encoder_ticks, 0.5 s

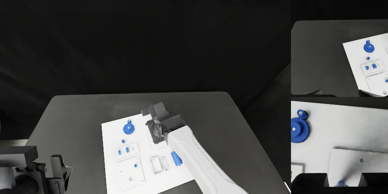R joints 19 135 120 -54 0 0, 479 -81 53, 35 13 -93, 33 -95 0, 13. L joints -1 72 72 -40 0 1, 341 243 228, 76 -2 -65, -3 -100 0, 74. Camera 269 -7 642, 63 -4 -77, -6 -100 1
2268,3581,3417,1436,2047,2052,13,2035,2868,2865,1589,2051,2056,74

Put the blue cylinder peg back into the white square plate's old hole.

2271,3472,3203,1620,2050,2053,0,2035,2868,2865,1589,2051,2056,74
